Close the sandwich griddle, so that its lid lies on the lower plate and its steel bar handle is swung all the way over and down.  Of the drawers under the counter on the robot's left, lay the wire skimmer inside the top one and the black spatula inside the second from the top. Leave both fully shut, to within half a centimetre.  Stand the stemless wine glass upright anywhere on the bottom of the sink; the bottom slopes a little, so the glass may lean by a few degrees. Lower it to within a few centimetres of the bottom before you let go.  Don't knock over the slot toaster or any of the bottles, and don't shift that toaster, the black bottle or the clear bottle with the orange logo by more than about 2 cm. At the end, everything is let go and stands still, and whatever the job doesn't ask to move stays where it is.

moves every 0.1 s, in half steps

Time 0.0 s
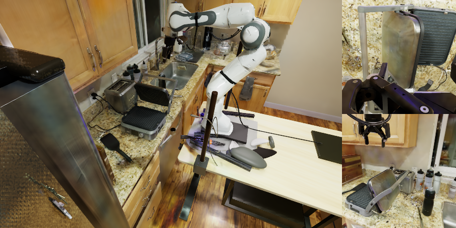C540 R492625537481598494469489405086e602560471

R500520522494500498480
R502540546490502498480
R501570580482502496483
R497590606476504496493
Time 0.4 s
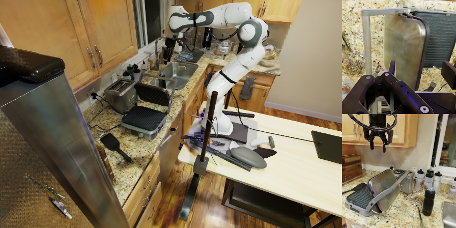C540 R493631543482598490468485407065e598559474

R491606624472504494500
R485610636470504494500
R477620630472502492500
R473628620476502492500
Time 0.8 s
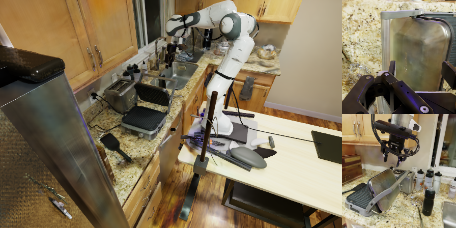C540 R495648559484596475464471411065e581555486

R467630588482500492500
R465626560488498494500
R466606532494498496500
R470586514
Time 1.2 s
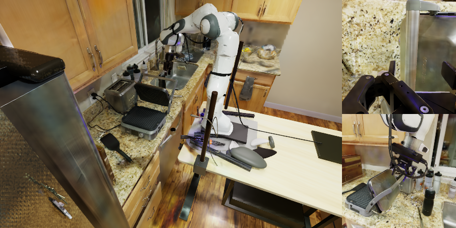C540 R492668566487594469463466414065e562556495

R476560504
R480544498
R484534494
R486532492
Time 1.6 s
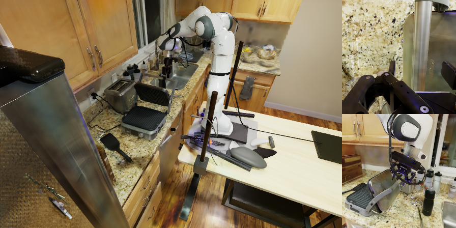C540 R490675566489594469463467413065e557557497

R490524494
R490514496
R492506498
R490502500
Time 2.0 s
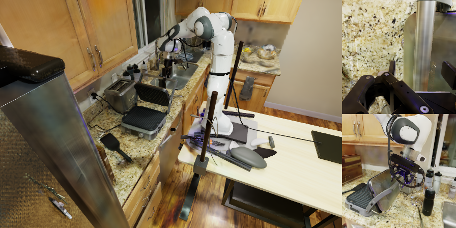C540 R490677565489594469463467413065e556558497

R490500500
R490500500
R494502498
R496502498
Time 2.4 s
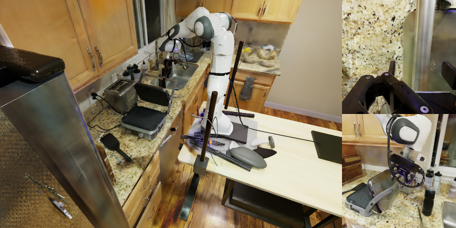C540 R489677565487594469463466413065e556558497

hold
hold
hold
hold
R500498500498500500460
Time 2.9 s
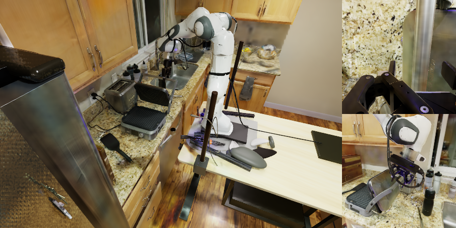C540 R489678565487594469463466413064e556558497

R500498500498500500460
R500498500498500500460
R500498498500500500460
R502498498500500500460
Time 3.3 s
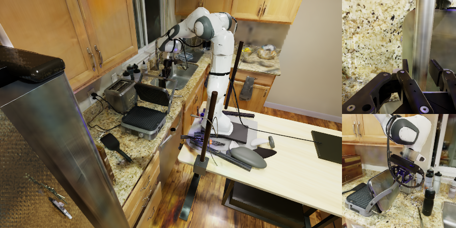C540 R489678565486594469463466413028e556558497

R500498498500500500468
R490480476504500498477
R480462454510500494479
R467440420516500492479
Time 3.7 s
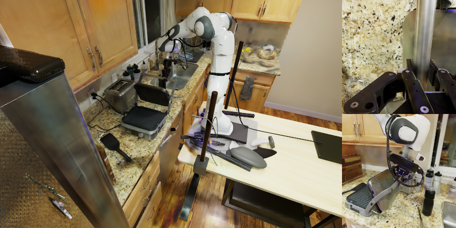C540 R489677564489595471463468413022e557557496

R453422388522500490479
R441416359524502494490
R433418341524502496490
R430432333524502498490
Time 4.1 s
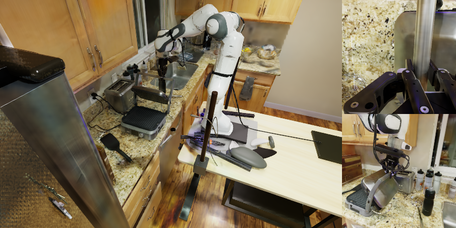C540 R482667549496598482463481409022e568555489

R429448335526502498490
R433468341526504496490
R437484349528504494490
R441500359528504494490
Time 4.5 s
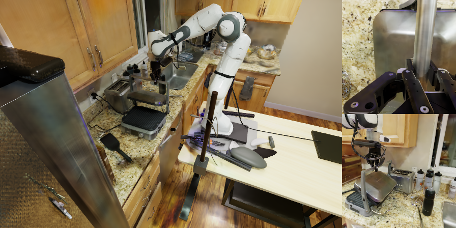C540 R472662526500600493462494408022e574554483

R443510365528502494490
R447524374528502494490
R449532378528504492490
R449544384526504490490
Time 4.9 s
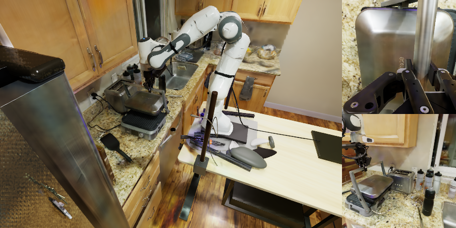C540 R464667506503600507463507408022e570554480

R449554384526504490490
R451566390526504488490
R453574394526504488490
R455584402526504488490
